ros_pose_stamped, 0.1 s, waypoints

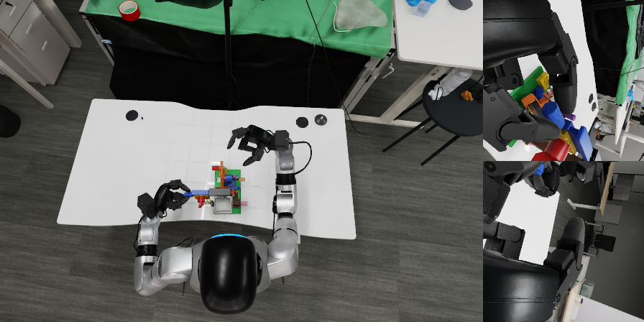R 304 -23 340, -71 70 -6, 62 66 42, 60, tips 1 49 136, -2 120 131, -42 45 65. L 221 150 190, -1 -100 0, -100 1 3, 15, tips 16 -74 124, 14 -95 129, -36 -43 61. Camera -3 -33 1091, 36 0 -93, -2 -100 0
right_pose: {position: {x: 0.3043, y: -0.0233, z: 0.3401}, orientation: {x: -0.124, y: -0.717, z: -0.393, w: 0.562}}
right_gripper: {position: 0.0596}
right_thumb: {thumb_x: 0.0006, thumb_y: 0.0492, thumb_z: 0.1355}
right_index: {index_x: -0.0020, index_y: 0.1199, index_z: 0.1306}
right_middle: {middle_x: -0.0424, middle_y: 0.0453, middle_z: 0.0646}
left_pose: {position: {x: 0.2207, y: 0.1504, z: 0.1903}, orientation: {x: 0.501, y: -0.496, z: 0.491, w: 0.511}}
left_gripper: {position: 0.0147}
left_thumb: {thumb_x: 0.0157, thumb_y: -0.0739, thumb_z: 0.1244}
left_index: {index_x: 0.0139, index_y: -0.0949, index_z: 0.1294}
left_middle: {middle_x: -0.0363, middle_y: -0.0427, middle_z: 0.0606}

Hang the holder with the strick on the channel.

right_pose: {position: {x: 0.3044, y: -0.0237, z: 0.3398}, orientation: {x: -0.127, y: -0.720, z: -0.394, w: 0.558}}
right_gripper: {position: 0.0657}
right_thumb: {thumb_x: 0.0009, thumb_y: 0.0507, thumb_z: 0.1355}
right_index: {index_x: -0.0017, index_y: 0.1186, index_z: 0.1305}
right_middle: {middle_x: -0.0424, middle_y: 0.0453, middle_z: 0.0645}
left_pose: {position: {x: 0.2207, y: 0.1419, z: 0.1905}, orientation: {x: 0.501, y: -0.495, z: 0.494, w: 0.510}}
left_gripper: {position: 0.0000}
left_index: {index_x: 0.0138, index_y: -0.0952, index_z: 0.1295}
left_middle: {middle_x: -0.0363, middle_y: -0.0427, middle_z: 0.0605}
